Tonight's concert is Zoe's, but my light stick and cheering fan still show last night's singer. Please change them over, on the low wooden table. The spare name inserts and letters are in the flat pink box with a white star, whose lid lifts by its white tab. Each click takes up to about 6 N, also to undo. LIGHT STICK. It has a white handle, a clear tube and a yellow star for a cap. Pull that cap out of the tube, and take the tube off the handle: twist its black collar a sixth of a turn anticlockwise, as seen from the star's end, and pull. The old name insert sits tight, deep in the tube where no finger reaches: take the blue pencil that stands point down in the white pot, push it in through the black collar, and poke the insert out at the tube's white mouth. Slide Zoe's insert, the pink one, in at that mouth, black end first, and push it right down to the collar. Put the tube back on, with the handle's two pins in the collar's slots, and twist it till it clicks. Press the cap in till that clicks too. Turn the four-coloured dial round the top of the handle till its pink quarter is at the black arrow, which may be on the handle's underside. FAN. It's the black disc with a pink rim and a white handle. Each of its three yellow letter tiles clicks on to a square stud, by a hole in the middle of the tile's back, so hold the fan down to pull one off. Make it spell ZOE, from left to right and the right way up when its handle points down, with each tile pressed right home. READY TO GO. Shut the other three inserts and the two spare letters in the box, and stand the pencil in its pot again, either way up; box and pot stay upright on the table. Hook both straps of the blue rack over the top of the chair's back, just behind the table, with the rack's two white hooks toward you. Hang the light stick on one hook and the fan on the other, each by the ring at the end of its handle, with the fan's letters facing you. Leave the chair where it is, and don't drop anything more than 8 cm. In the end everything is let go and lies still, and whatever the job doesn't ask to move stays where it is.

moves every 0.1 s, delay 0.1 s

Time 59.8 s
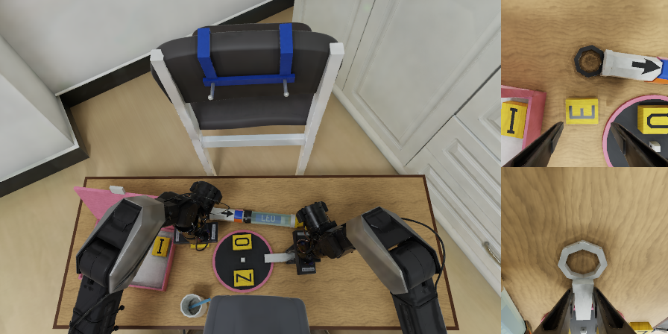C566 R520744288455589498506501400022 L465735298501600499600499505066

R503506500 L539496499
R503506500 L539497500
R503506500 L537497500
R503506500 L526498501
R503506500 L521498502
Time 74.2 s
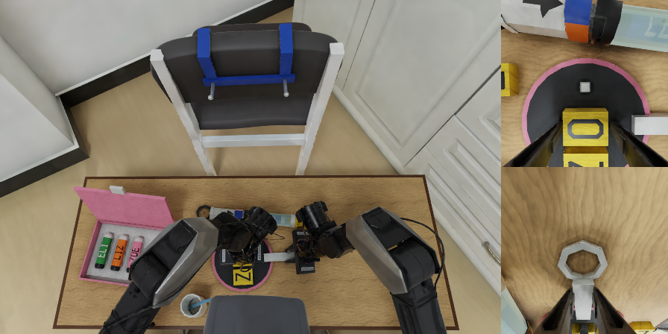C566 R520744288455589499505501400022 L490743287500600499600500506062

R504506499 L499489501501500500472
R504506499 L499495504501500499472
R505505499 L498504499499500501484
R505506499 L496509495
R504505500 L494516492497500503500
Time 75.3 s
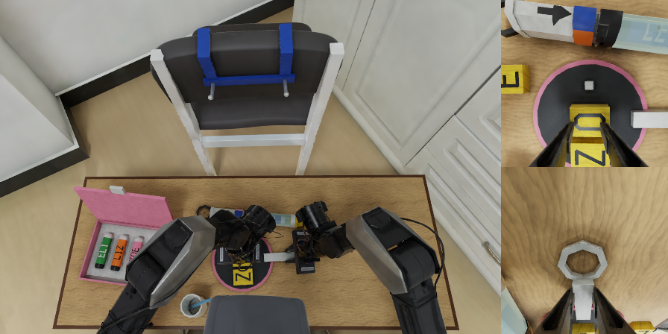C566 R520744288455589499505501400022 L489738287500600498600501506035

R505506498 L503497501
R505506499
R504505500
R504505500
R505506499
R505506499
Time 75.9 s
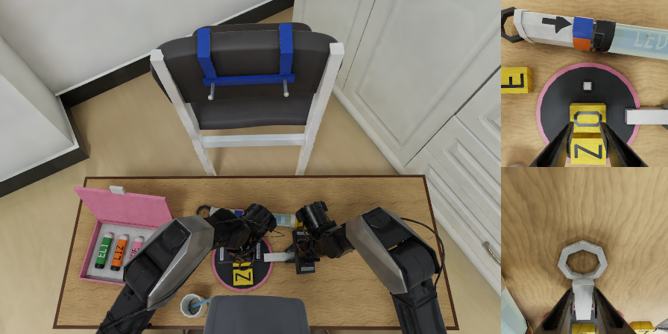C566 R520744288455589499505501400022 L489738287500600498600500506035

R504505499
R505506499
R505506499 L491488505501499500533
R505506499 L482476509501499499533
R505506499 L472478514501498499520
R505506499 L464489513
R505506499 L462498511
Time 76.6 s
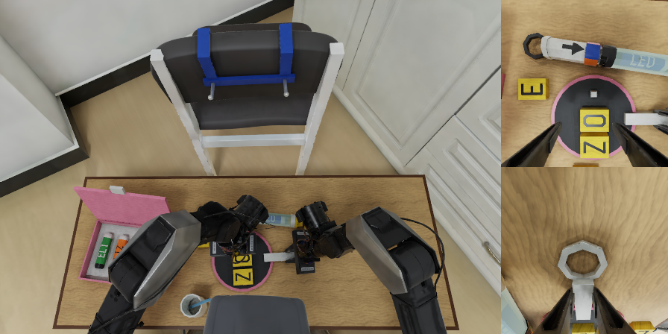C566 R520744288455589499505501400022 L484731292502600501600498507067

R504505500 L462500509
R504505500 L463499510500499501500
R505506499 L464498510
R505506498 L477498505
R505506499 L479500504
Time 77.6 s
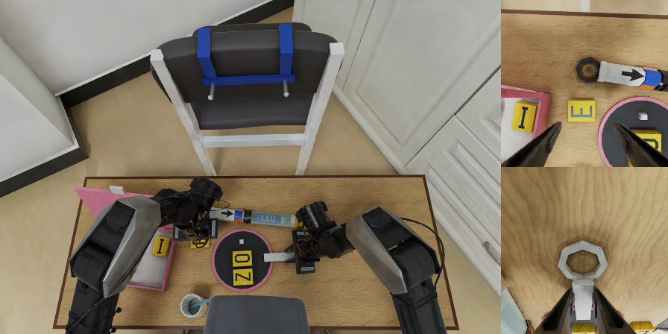C566 R520744288455589499505501400022 L462731300500600501600500507067

R505506498 L495510497
R505506499 L494512495498501500500
R505506500 L494513494
R504505500 L494512495
R505506499 L495512495
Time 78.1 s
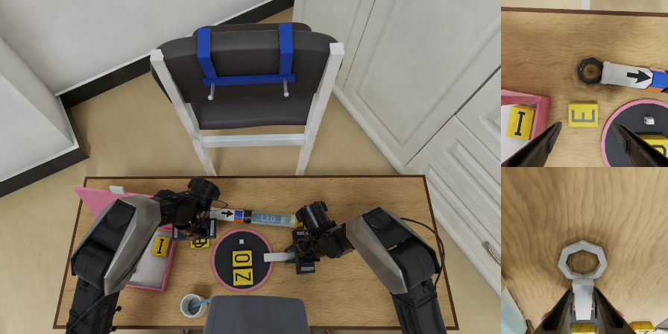C566 R520744288455589499505501400022 L461734301500600502600499507067

R505506498 L495509495
R505506499 L496506494
R504505500 L496504495
R505506499 L497504495
R505506499 L497504495
R505506499 L497504495
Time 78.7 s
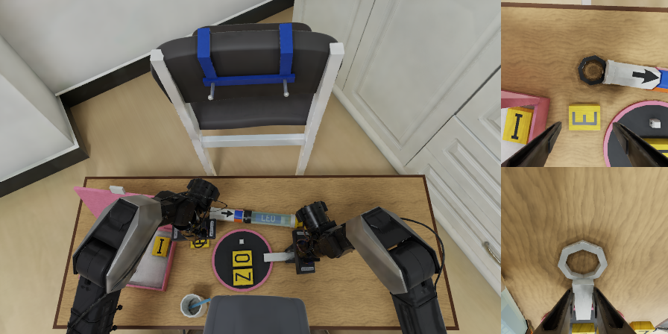C566 R520744288455589499505501400022 L460735301500600502600500507067

R505506499 L498503496
R505506499 L499502498
R504505500
R504505500
R505506499
R505506498
R505506499 L499512498
R505506499 L499523496499501501500
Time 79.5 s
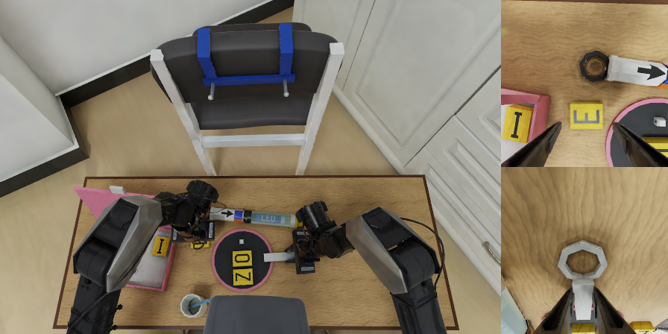C566 R520744288455589499505501400022 L460737301501600501600499506067

R505506499 L498519495
R505506499 L499511497
R504505500 L500504501
R504505500 L500505503
R505506499 L500509503
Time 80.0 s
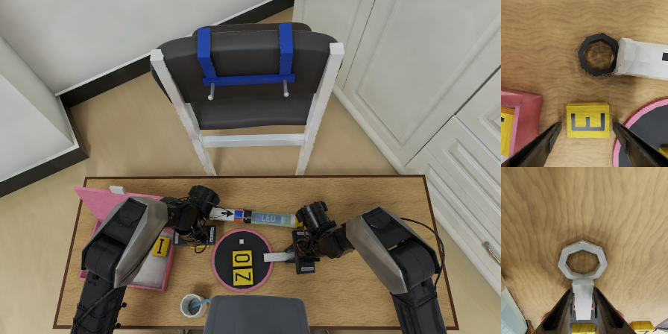C566 R520744288455589499505501400022 L459743299499600499600501505067

R505506499 L500506503501500499500
R504505499 L501501503
R505506499 L501499503501499500469
R505506499 L501499502501500500469
R504505500 L501499502501500500482
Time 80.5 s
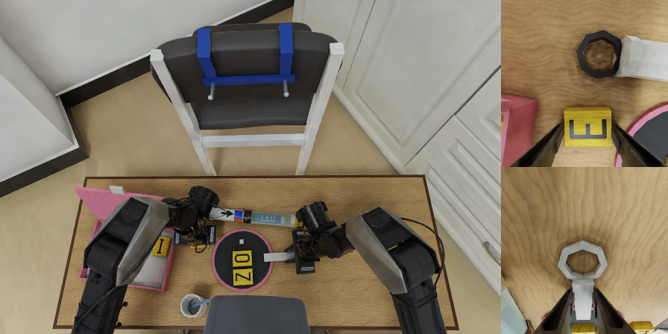C566 R520744288455589499505501400022 L459745299500600499600500505053

R504505500 L501499501501500500486
R505506499 L501499501501500500486
R505506498 L501499501500500500486
R505506498 L501482502
R505506499 L502466503501500500490
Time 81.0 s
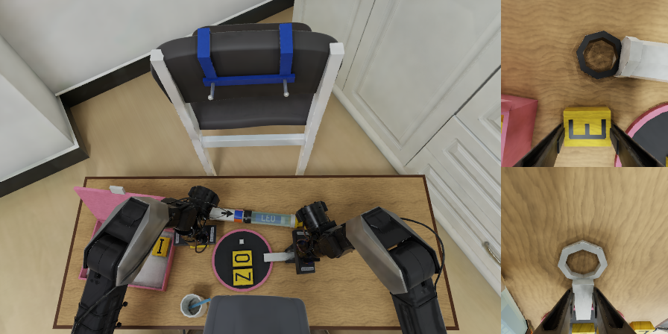C566 R520744288455589499505501400022 L459745298499600498600501505052

R505506499 L503470506
R505506499 L505482509504499499490
R505506499 L503493505
R504505500 L502497502
R504505500 L502498502
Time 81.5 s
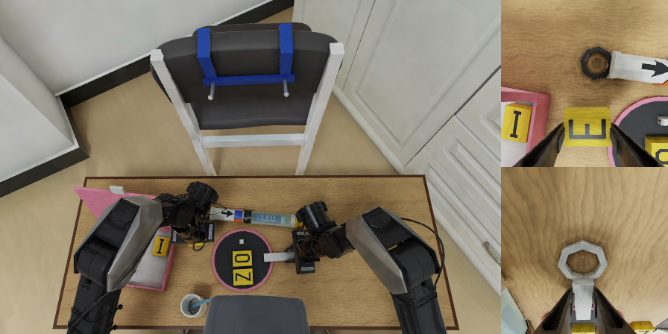C566 R520744288455589499505501400022 L459737299500600500600500506052

R505506499 L501498502
R505506499 L501498502
R505506499 L501499501
R505506499
R505506499
R505506499
R505506499
R504505500 L512499498499501500490
R504505500 L524498496499502500490
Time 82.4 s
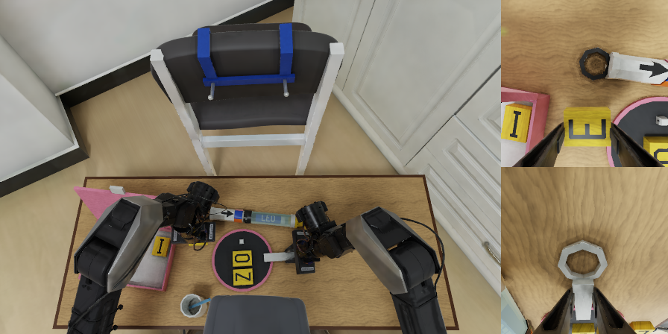C566 R520744288455589499505501400022 L460737299499600500600501506052

R505506499 L534502495499503500490
R505506498 L535507493498502500490
R505506499 L535509494498502500490
R504506499 L532508494
R505506499 L521507495
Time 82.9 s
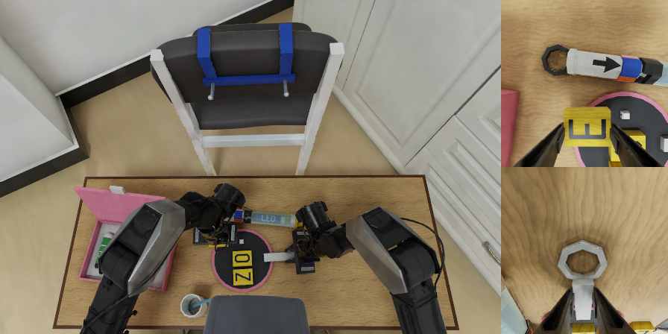C566 R520744288455589499505501400022 L475737298500600500600500505052

R505506499 L517506496
R504505500 L516504498
R504505500 L516503498
R505506499 L514503497498500501490
R505506498 L508503497
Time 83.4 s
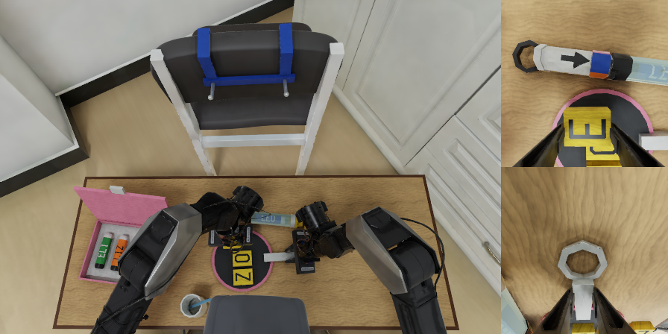C566 R520744288455589499505501400022 L484737297500600498600500505052

R505506499 L506506499
R504505500 L504507499
R504505500 L505507500500500500490
R505506499 L506507499
R505506498 L507507499
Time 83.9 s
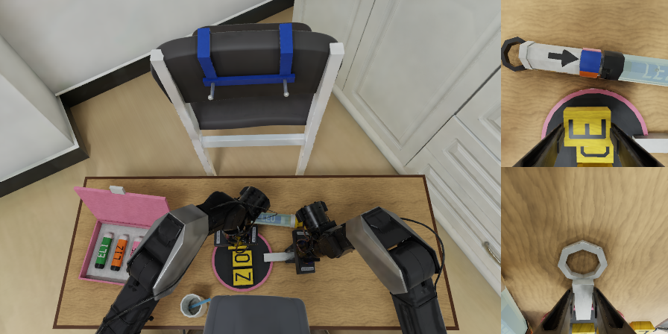C566 R520744288455589499505501400022 L487739297500600498600500505052

R505506498 L505506500500500500490
R505506499 L501505498
R505506499 L500503499
R505506499 L499502499
R504506499 L499502499
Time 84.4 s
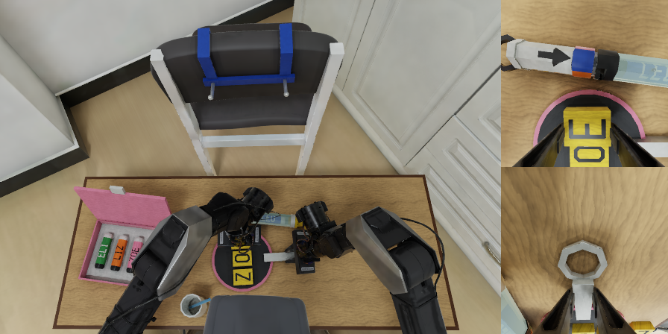C566 R520744288455589499505501400022 L488740298500600499600500505052

R504505500 L499502499
R505505500 L499502498
R505506499 L499501499
R505506499
R505506499
R505506498 L499503500
R505506498 L499505501
R505506499 L499506501
R504505500 L499506501
R504505500 L500505503
R505506499 L501506504
R505506498 L501507504
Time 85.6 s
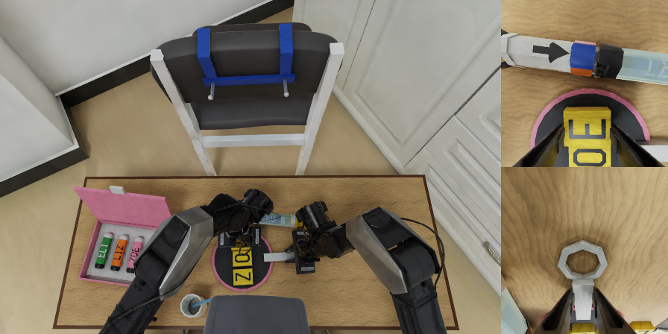C566 R520744288455589499505501400022 L489742297500600498600501505052

R505506499 L500509503
R504506499 L498510499498500500490
R504505499 L497509497
R505506499 L496509495497500501490
R504505500 L495510495497500502490
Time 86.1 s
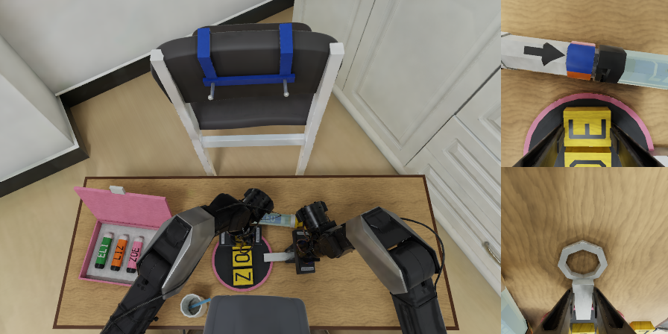C566 R520744288455589499505501400022 L489744298500600499600500505052

R504505500 L494512494497500502490
R505506499 L493514492497500502490
R505506498 L494513493497500502490
R505506498 L494513493497500502490
R505506499 L494513493497500502490
R505506499 L494513493497500502490
R504506499 L494513493497500502490
R504505500 L494513493497500502490
R504505500 L494513493497500502490
R505506499 L494513493497500502490
R505506498 L499503499499501500490
R505506498 L505493504502501498490
R505506499 L504494503501500498514
R504505500 L502497502501500499511
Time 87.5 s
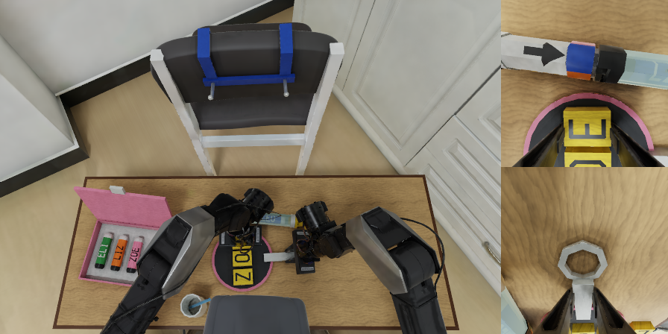C566 R520744288455589499505501400022 L489744298500600499600500505053

R504505500 L501491502501500499508
R505506499 L500483502
R505506498 L499487502500500500473
R505506499 L497495501499500501473
R505506499 L498503499499500501484
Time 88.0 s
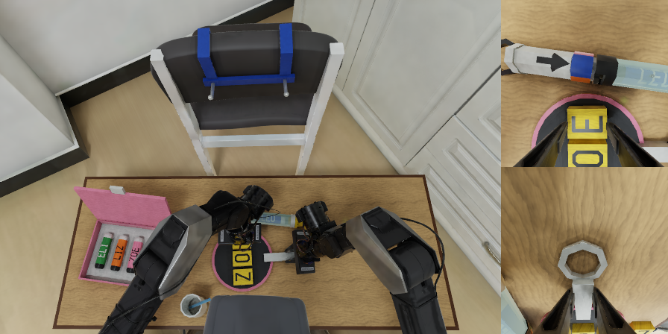C566 R520744288455589499505501400022 L489740299500600499600500505044

R505506499 L499506499
R504505499 L496513495497500502500
R504505500 L492520492496500503500
R504505500 L492520490496500503500
R505506499 L498500497499500501500
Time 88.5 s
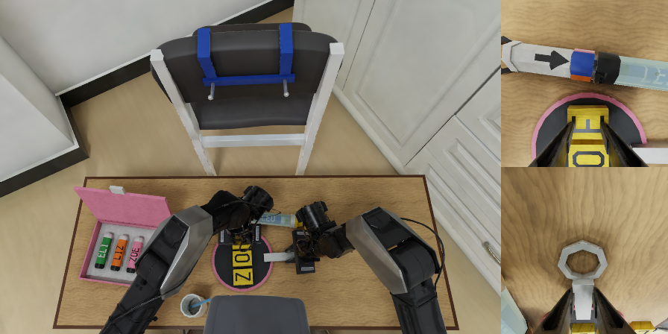C566 R520744288455589499505501400022 L489741299500600498600500505035

R505506498 L504481503501500499500
R505506499 L504483503
R504505500 L504487504
R505505499 L503493504
R505506499 L502496502
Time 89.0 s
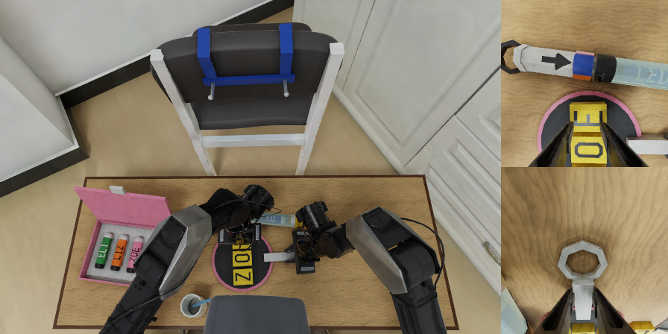C566 R520744288455589499505501400022 L488738298499600498600501505035

R504506499 L501497502
R504506499 L501497502
R505506499 L502497502
R505506499 L501498502
R505506499 L501499501
R504505500
R504505500
R505506499 L505488492501500499532
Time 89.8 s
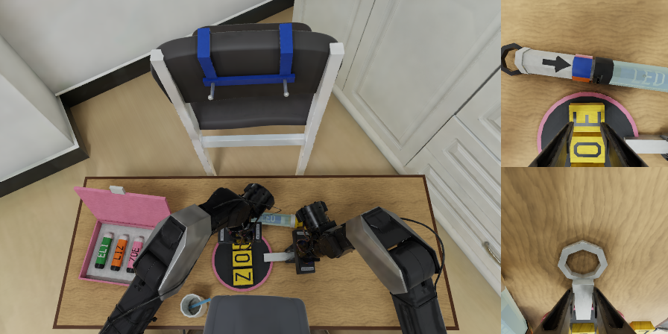C566 R520744288455589499505501400022 L489737299500600498600500505035

R505506498 L509476485501501499532
R505506498 L508477486501502499519
R505506499 L508489479
R504505500 L506500468
R504505500 L505503458
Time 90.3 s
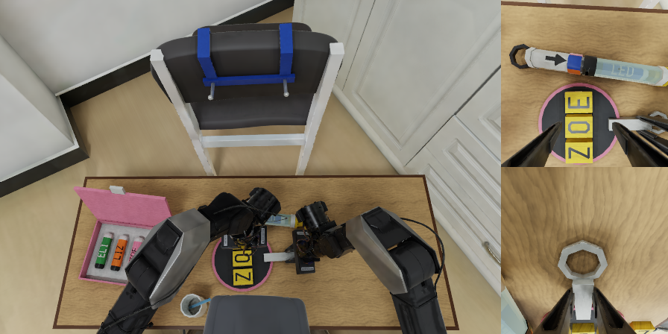C566 R520744288455589499505501400022 L493730293502600501600498506066

R505506499 L505500458
R504491499500500499490 L502497461
R503476501 L499497461
R502468502 L495498460
R498465503 L493498461
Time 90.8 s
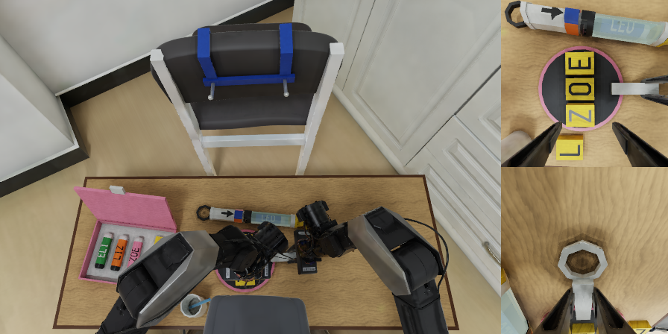C566 R522742288457590498505500400022 L494731275502600500600498506066

R497475503 L495498475
R497486500 L493499478
R497494498 L491502478
R498497497499500500490 L489503475
R497497498 L493502483
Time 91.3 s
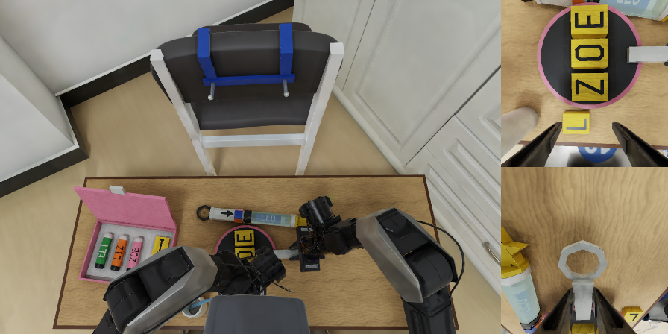C566 R522736289457590499504501400022 L491730263502600500600498505066

R497496498 L494506489500501502500
R497497497 L495510492
R497497498 L495512491
R497496498 L493512491
R498497498 L493512491
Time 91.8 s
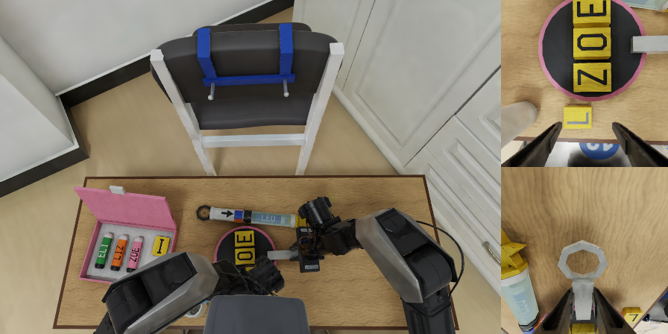C566 R522736288458591499504500400022 L490732260502600502600498505066

R498497500 L493511492
R499497500 L493512492
R499498500 L493511492
L494508493
L494505495
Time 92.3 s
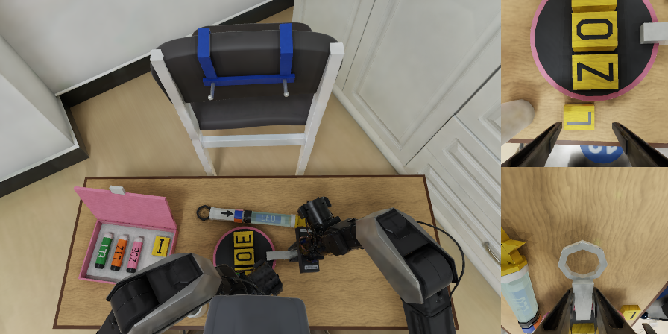C566 R522735288457590499504500400022 L490735258502600501600498505066

L495504496
L495504496
L495504496
L496503497
L498502498
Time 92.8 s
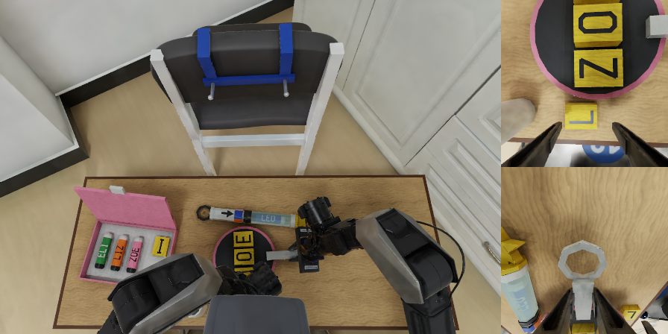C566 R521735288457590499504500400022 L489736257501600501600499504066

hold
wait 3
R499485504503498501490 L496508499
R497471507505497501490 L493517498499500501500
R495464511507496501490 L490520497498501502500
R493471517512493500490 L494515498
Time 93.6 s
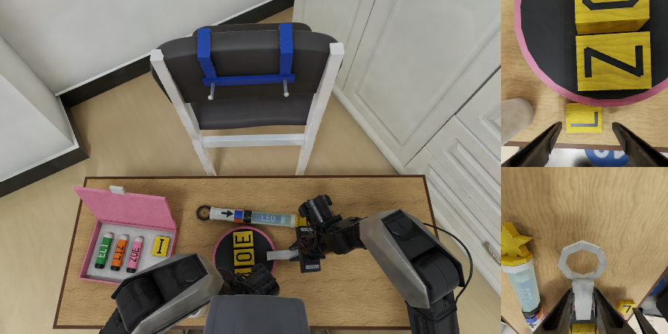C566 R521730288457590499507502400022 L488740257500600501600500504066

R493481520515489499490 L498508500
R494486520516488498490 L501507501
R494486520516488497490 L501509501
R493484521516488497490 L502506502
R492482522516488498490 L502502502500500499500
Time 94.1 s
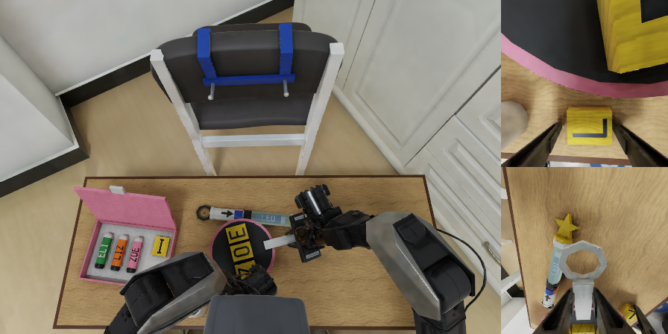C566 R519722297460591512527525407022 L486745256499600500600501504066

R492481522517488497490 L502500502500500498470
R493480522517489496490 L502499502500500498470
R493480519515490496490 L502484503501500499482
R494480518514491496490 L504469504501499498485
R495484514511493497490 L507466506502499497485
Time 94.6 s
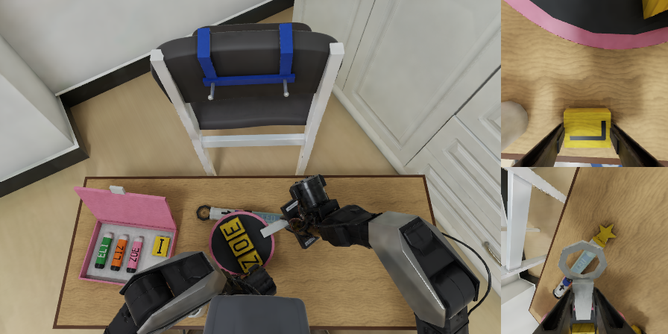C566 R517714306462589527548544424022 L486743256499600499600501503052

R495482516513492497490 L507480504502500498485
R495479518516490495490 L504494501
R495475520517490494490 L503499501
R494472520516490494490 L503499501
R494471520516491494490 L503499501
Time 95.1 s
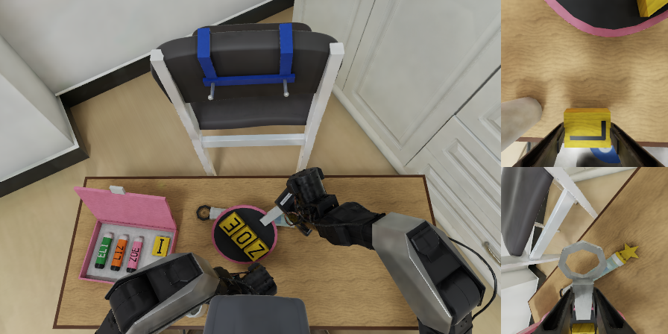C566 R515706313465584541565553446022 L486737257500600500600500503052

R494471519517491493490 L504499502
R495470518517491492490 L504499502
R495468518516491492490 L503499501
R496466517516491492490 L503499501
R497466516517492491490 L502499501
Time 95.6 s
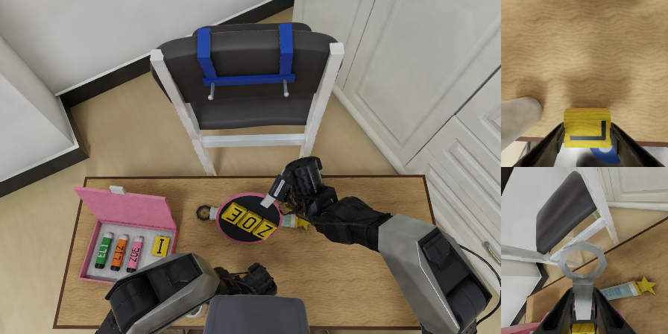C566 R513693322468577556581553473022 L486737256500600500600500503052

R498465516517493491490 L502499502
R497464515516493491490 L502500502
R499462515516494490490 L502500501
R499461514516494490490
R500460513516495489490
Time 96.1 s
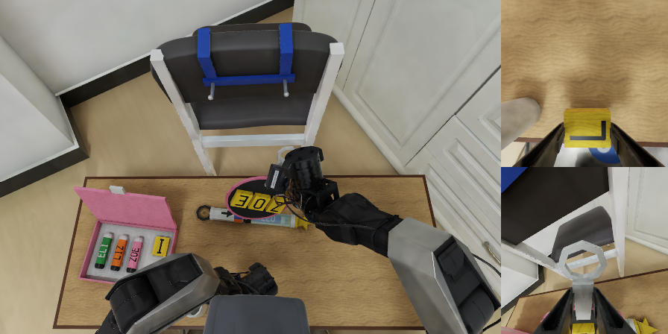C566 R513678329473566570592539499022 L487737257500600500600500504052

R501459512516496489490
R502459511515496488490
R503460510514496488490
R502474506509498493490
R503480509508500493490
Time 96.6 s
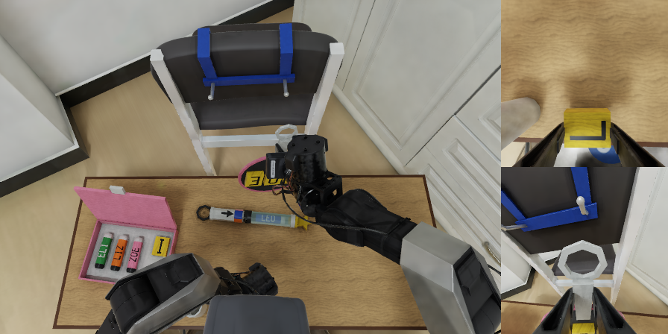C566 R514661333479554582598516514022 L487737257500600500600500504052

R503482513508499489490
R502483514507499491490
R501492513504500495490
R502499513501501497490
R502502512
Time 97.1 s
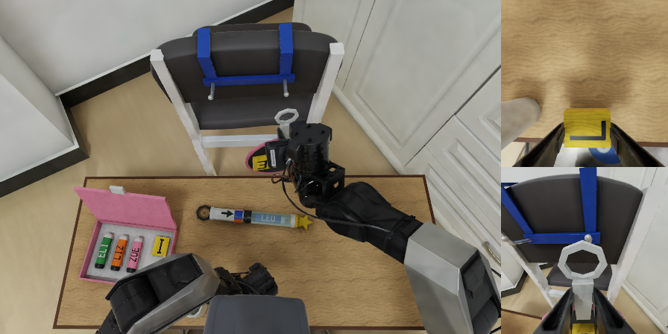C566 R515653338483548586598503518022 L487737257500600500600500504052

R503502512501501498490
R503502511
R503501511
R503501511
R503501509
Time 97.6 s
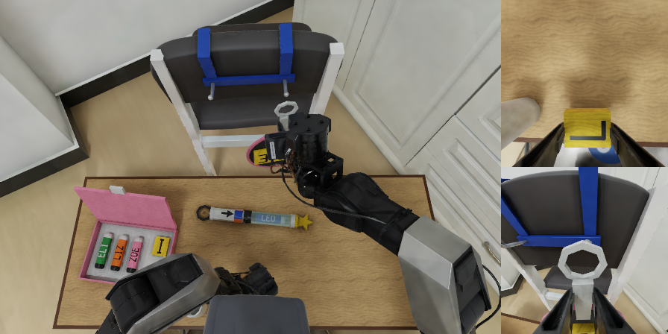C566 R515652342483548586598501518022 L487737257500600501600500504052

R502503506
R502503504
R502503503
R502502503
R502501503
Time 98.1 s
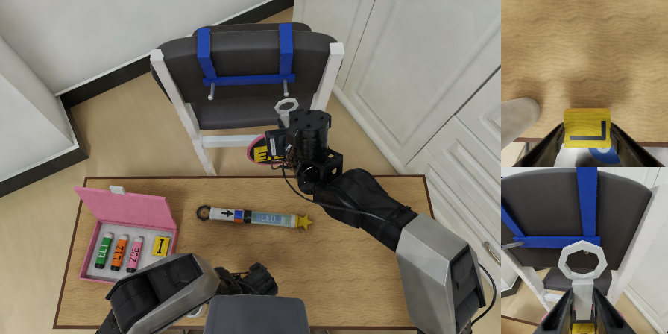C566 R515653343484548586598501518022 L487737257500600501600500504052

R502501502
R501502501
hold
hold
hold
hold
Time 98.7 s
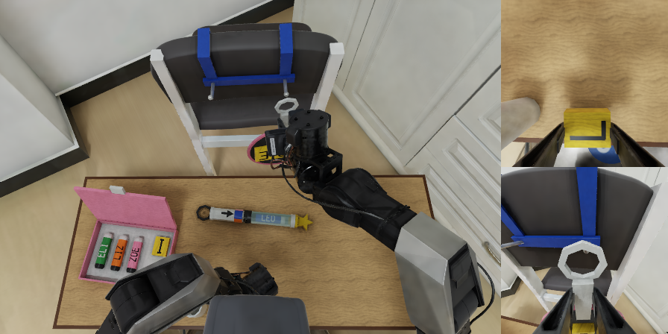C566 R515653344484548586598501518022 L487737257500600501600500504052

hold
R498500505500502499490 L498492513500503500490
R495501510499504499490 L497484526500506500490
R493502508 L496486524500503499490
R495506508 L494487526500505499490
R500505510 L491488529498511501490
R502504511 L488485536499512500490
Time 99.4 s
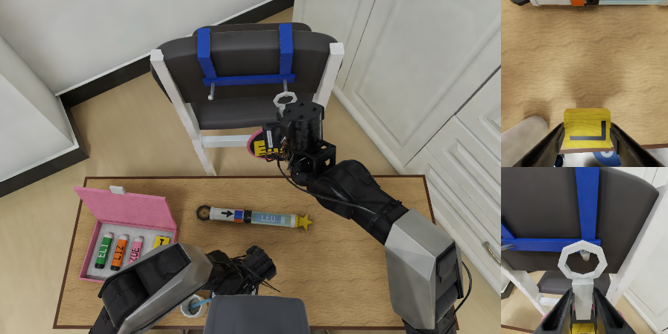C566 R515653348488549587599499514022 L486731268499600500599500488052

R502505511 L484484535500512499490
R500509510 L479484531500514500490
R499511510 L477484531500515500490
R499510509 L475487528499516500490
R500508510 L473490526499517500490
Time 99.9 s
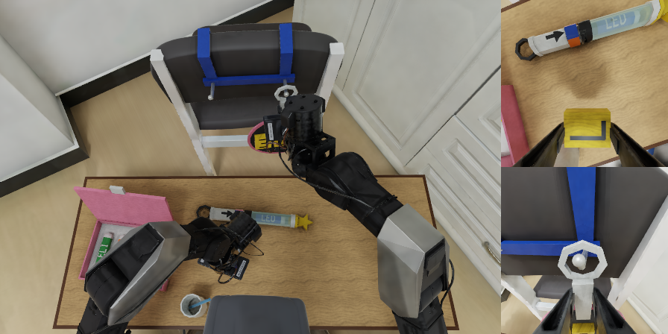C566 R515654352488548587599500514022 L479726281499600499593500463052

R500505508501500500490 L472493521500518500490
R501504507 L471494519500518499490
R501504503 L470496515499518499490
R501505501 L469498513499517500490
R500503500 L468499508499517500490
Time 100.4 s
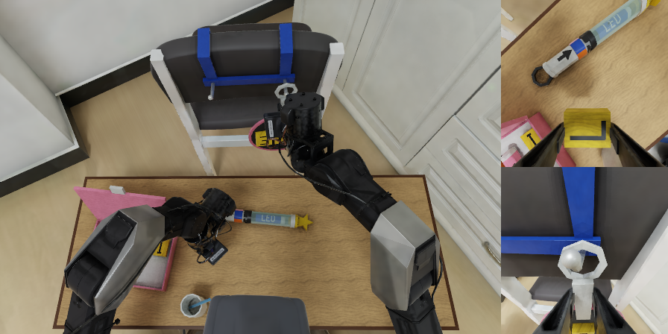C566 R516657355489547587599499513022 L468724291500600499573500432052

L468499505500518500490
R500497499 L466500501500518501490
R500497499 L466502499499518501490
R500498499 L465505495499518500490
R500498499 L464507493499518500490
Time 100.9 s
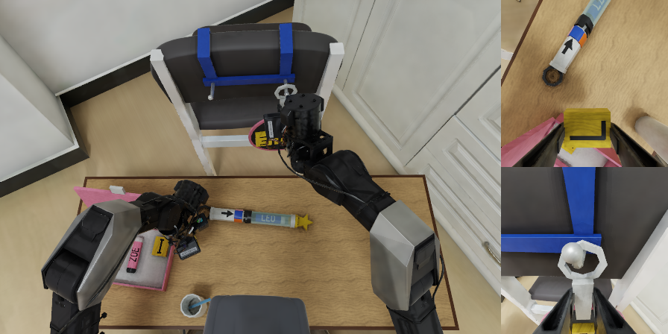C566 R516657355488547587599500513022 L454724295499600501544501410052

R500498500 L463510488498517501490
L463512487499517501490
L465514481499516500490
L467515478499514500490
L469514474499513501490
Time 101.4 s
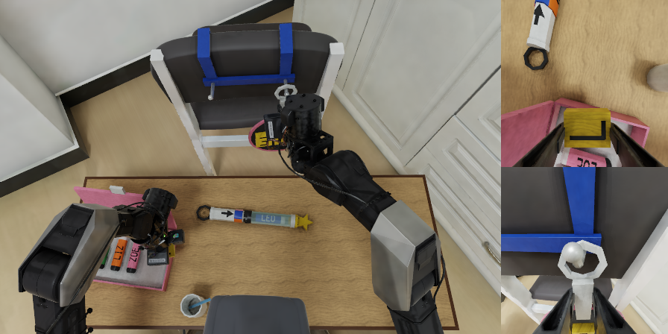C566 R516657355488547587599500514022 L438730291499600501511501401052

L473512473499513501490
L482507479498508500490
L487508483498505500490
L490511485499506500490
L490513482497505500490
